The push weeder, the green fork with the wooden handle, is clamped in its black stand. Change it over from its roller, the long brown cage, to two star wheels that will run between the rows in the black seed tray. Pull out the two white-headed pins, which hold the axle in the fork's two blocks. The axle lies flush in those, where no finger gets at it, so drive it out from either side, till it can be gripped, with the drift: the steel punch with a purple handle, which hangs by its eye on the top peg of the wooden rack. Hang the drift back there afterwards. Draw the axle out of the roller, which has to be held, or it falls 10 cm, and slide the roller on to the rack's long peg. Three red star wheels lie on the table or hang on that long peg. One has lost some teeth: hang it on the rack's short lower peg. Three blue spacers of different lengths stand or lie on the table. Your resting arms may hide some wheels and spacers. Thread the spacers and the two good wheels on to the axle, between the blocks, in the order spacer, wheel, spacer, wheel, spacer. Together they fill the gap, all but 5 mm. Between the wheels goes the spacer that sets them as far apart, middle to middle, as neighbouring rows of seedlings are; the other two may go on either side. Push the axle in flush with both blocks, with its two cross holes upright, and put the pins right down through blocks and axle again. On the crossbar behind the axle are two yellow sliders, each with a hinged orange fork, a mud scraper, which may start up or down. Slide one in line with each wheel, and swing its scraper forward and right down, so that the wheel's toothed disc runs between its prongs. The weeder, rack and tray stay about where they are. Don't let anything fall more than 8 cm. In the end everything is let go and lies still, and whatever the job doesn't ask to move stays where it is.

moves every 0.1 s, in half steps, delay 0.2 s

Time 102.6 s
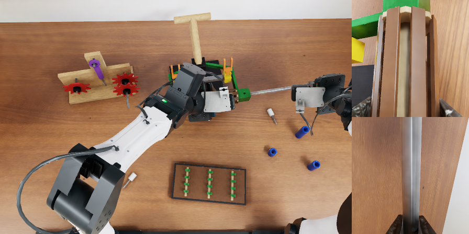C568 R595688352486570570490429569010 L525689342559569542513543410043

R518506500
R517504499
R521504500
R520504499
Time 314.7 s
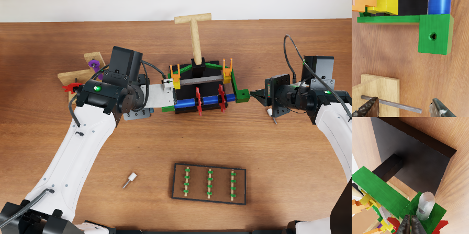C568 R551684344442568545512562422000 L478673336522587543513541410037

R569546521493522478500 L494480492505506494500
R568546519493522478500 L499482492504506493500
R571546519493522478500 L502484491504504493500
R571546519493522478500 L502484491502504494500
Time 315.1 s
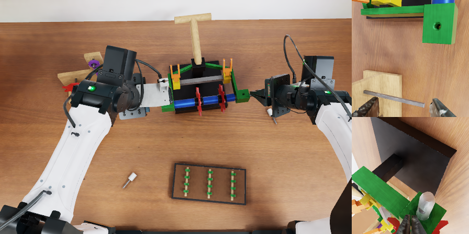C568 R551684344442568545512562422000 L476672336522587544513542410037

R568546519493522478500 L504484490502504494500
R568546519493522478500 L504484493502504494500
R571546519493522478500 L504482493504502493500
R571546519493522478500 L504482493504502493500
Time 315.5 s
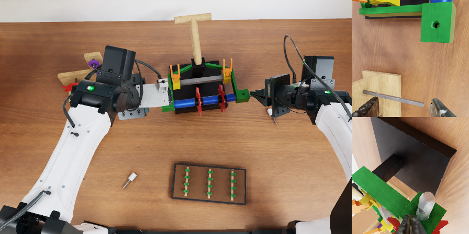C568 R551684344442568545512562422000 L476672336522587543512542410037

R568546519493522478500 L504482495504502493500
R568546519493522478500 L502482494504502493500
R571546519493522478500 L504482495505502494500
R571546519493522478500 L504482495505502494500
R569546521493522478500 L502482494505502494500
R500500500500500500500 L500500500500500500500
hold
R513504503500504497500
R538516512498514487500
R549524516496518483500
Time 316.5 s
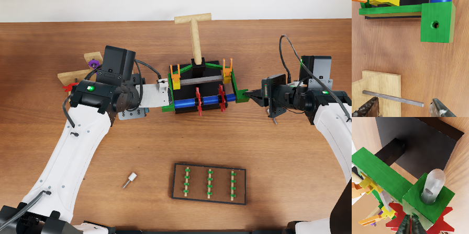C568 R547681343435564542512563423000 L476672336522587543512542410037

R552528519497520482500
R552528519497520479500
R554528520497520479500
R554528520497520479500
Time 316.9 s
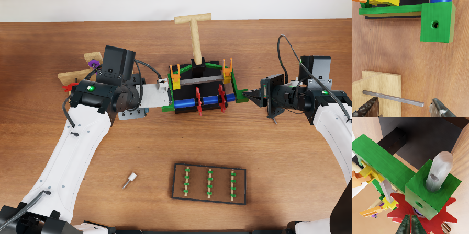C568 R545680342433562541512564424000 L476672336522587543512542410037

R557528520497520479500
R557528520497520479500
R567526521497524476500
R579526521497528473500
R598522524496532468500
R614520525496538462500
R630522531497542458500
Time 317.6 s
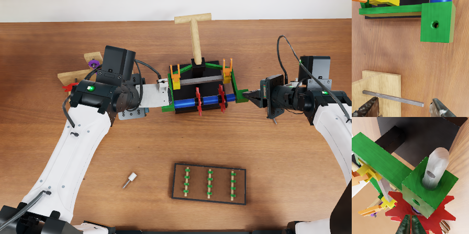C568 R545681341433562540512562423000 L476672336522587543512542410037

R637526532497542455500
R639540536497542452500
R636548536495542451500
R621548531494538455500
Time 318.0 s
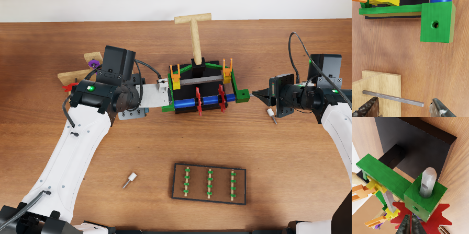C568 R553680342441567544509560421000 L476672336522587543512542410037

R614554530493534459500
R608560528493532462500
R605564528492532464500
R596570520491528468500
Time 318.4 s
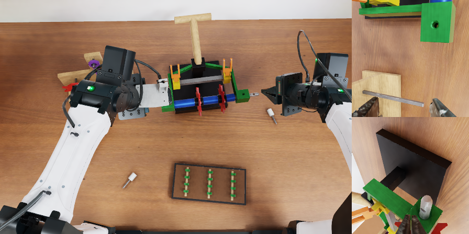C568 R559681345450571549508560420000 L476672336522587543512542410037

R589572514489528470500
R584574510488526471500
R577578503484526473500
R568578501484526473500
